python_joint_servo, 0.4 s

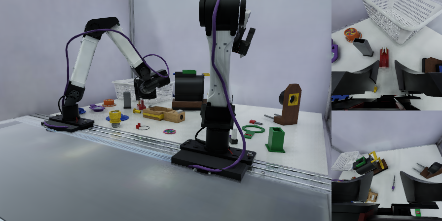R joints 13 66 55 -2 5 17, 390 -216 294, 97 13 -22, 7 -96 -26, 86. L joints -38 110 56 -11 -74 -69, 372 212 65, 67 70 -25, 73 -68 7, 49. Camera -598 -497 284, 83 50 -23, 51 -86 0
right.servo_j([0.227, 1.156, 0.966, -0.030, 0.090, 0.289])
right.gripper.move(0.086)
left.servo_j([-0.669, 1.929, 0.969, -0.199, -1.297, -1.211])
left.gripper.move(0.049)

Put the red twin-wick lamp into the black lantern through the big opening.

left.servo_j([-0.644, 1.972, 0.920, -0.071, -1.272, -1.111])
left.gripper.move(0.048)
